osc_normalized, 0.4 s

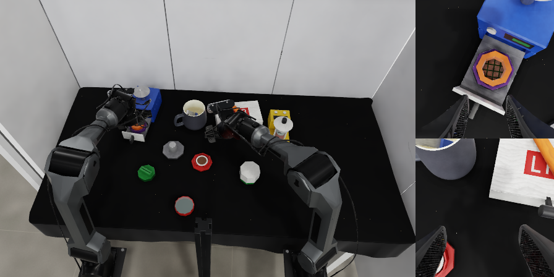R 401 -51 101, 52 18 -84, 32 -95 0, 73. L 433 260 97, 40 10 -91, 26 -97 0, 38. Camera -243 -19 961, 58 1 -81, 2 -100 0

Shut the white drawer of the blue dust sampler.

[0.000, 0.000, 0.000, 0.000, 0.000, 0.000, -0.49, -0.127, 0.059, -0.144, 0.011, -0.079, -0.394, 0.47]
